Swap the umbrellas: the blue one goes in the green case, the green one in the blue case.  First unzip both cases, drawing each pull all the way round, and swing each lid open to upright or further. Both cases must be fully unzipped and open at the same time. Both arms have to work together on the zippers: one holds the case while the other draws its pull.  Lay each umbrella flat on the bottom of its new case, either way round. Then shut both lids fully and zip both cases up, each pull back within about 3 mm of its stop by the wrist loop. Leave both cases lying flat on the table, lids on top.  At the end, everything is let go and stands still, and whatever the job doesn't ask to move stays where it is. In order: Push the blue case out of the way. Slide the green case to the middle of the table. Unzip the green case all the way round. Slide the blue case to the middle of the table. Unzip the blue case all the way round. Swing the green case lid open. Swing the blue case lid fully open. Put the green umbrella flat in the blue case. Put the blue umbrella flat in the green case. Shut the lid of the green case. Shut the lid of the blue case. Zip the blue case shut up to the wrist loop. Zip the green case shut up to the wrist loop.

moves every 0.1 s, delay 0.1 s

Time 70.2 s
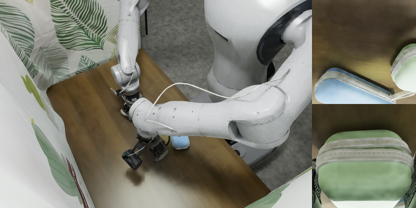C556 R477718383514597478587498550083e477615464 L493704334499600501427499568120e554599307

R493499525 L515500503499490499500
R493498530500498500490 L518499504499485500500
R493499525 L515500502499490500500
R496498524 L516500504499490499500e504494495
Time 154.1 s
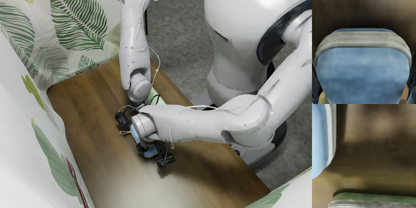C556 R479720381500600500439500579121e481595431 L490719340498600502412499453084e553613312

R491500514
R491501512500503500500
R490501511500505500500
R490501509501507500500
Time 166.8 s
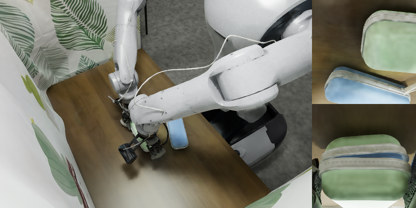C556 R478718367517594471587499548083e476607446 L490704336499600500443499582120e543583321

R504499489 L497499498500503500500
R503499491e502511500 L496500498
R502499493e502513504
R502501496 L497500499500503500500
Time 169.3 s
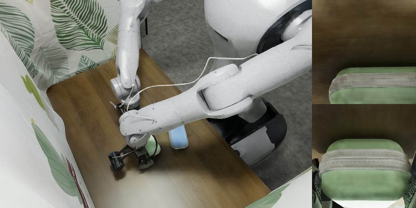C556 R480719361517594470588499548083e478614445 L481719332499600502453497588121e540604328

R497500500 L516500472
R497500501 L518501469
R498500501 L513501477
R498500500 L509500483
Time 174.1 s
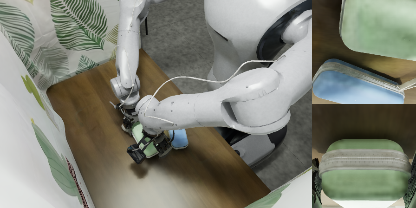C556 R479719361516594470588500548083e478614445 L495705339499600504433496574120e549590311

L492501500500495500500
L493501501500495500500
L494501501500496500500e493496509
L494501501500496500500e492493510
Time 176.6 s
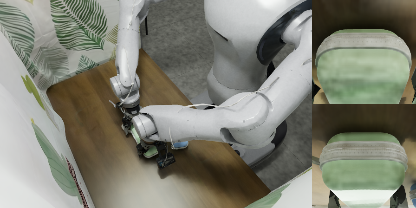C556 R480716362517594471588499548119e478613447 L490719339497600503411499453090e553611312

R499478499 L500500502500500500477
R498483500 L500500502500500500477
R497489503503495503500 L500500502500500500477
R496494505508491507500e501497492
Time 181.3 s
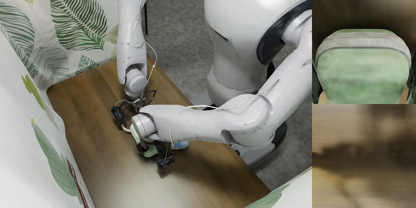C556 R475720388499600500444499583121e479593434 L490719340498600503412499453084e553613312

R490500501500509500500
R490500499500509500500
R488500495500505500500
R486501492
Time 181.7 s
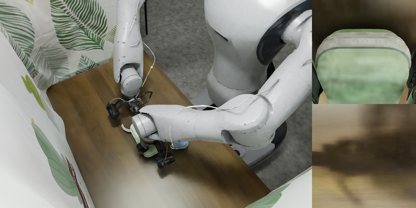C556 R471720388500600501453499588121e479594435 L490719340497600503412499453084e553613312

R484501490
R482501491
R481501490
R481501490
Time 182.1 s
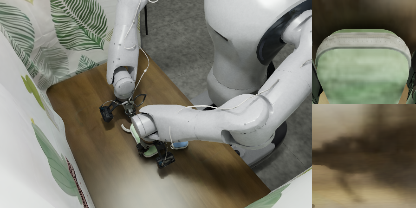C556 R464720384500600500454500589121e480596433 L490719340497600503412499453084e553613312

R485501491
R490501491
R495502490
R498502490
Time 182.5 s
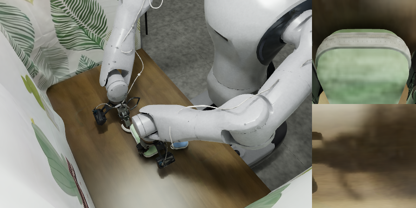C556 R458720381499600501454499589121e481599430 L490719340497600503412499453084e553613312

R500502493
R502502494
R503501494
R503501493
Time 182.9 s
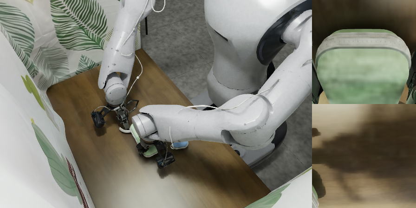C556 R457720378499600500454499589121e483601427 L490719340497600503412499453084e553613312

R504501493
R505501494
R505501495
R505501496
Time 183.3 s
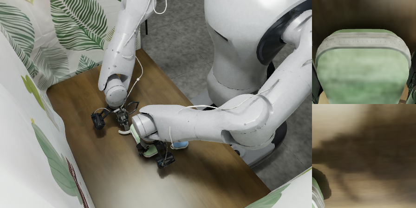C556 R457720376499600501454498589120e484602426 L490719340497600502412499453084e553613312

R505501496
R505501497
R505501497
R505501497
R505501497
R504501497
R504501497
R504500497
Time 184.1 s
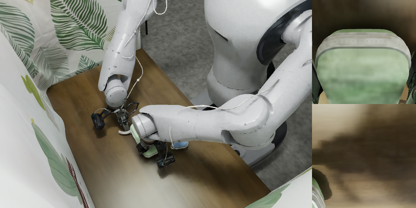C556 R457720376499600501454498589119e484602426 L490719340498600502412499453083e553613312

R504500497
R504500498
R504500498
R504500497
R504500498
R504500498
R499500499
R494500500
R493499505 L500500500500500500538
R493497511 L500500500500500500538
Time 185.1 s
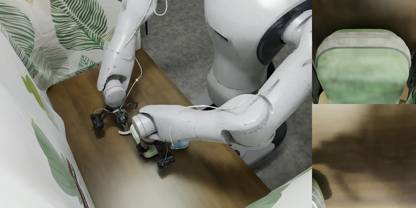C556 R457720375500600500454500589119e484602426 L490719340498600502412499453087e553613312

R495489517 L500500500500500500529
R496482519 L500500500500500500510
R497465508 L496479507493500497500
R497452496 L492457515486500493500
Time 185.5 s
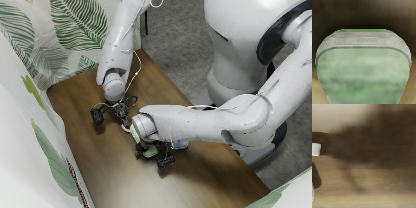C556 R457715380500600501453500588120e482596429 L491718340499600500412499453120e553612312

R497450477 L489446507492501497500e492485503
R497456468 L494448490e510486482
R499460462 L500451478
R498461461 L500450481
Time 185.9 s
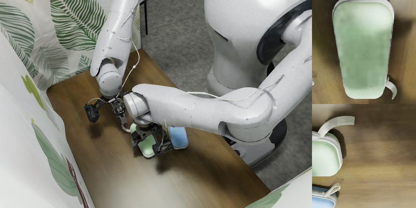C556 R457697371501600501454500589120e483586427 L490698339504599490411499454120e551606312

R497476476 L499469487
R496492492 L498489495
R497500503
R497500503
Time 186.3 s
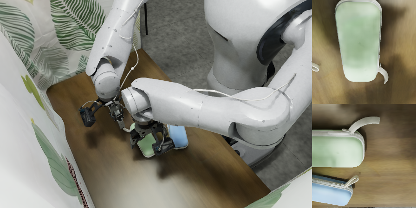C556 R457689362500600500453500588120e486584422 L489688336503600491411499454120e554600307

R497500503
R497500503
R498500503
R499500502
hold
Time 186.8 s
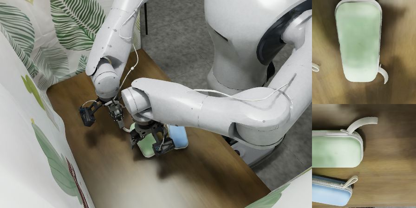C556 R457689363500600500454499589120e486584422 L490688336504599491411499454120e554600307

hold
hold
hold
hold
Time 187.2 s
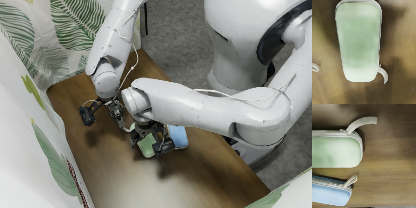C556 R457689363500600501454499589120e486584423 L490688336504599491411499454120e554600307

hold
hold
hold
hold
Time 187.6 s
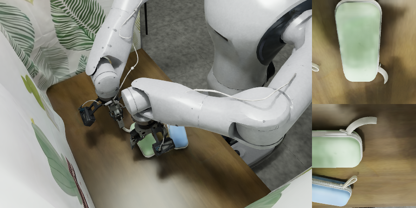C556 R457689363500600501454499589120e486584423 L489688336504599491411499454120e554600307

hold
hold
hold
hold
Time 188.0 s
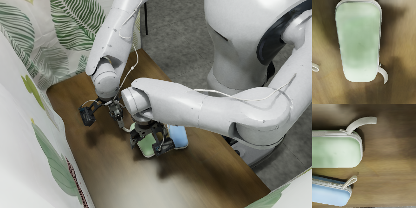C556 R457689363500600501454499589120e486584423 L489688336504599491411499454120e554600307

done
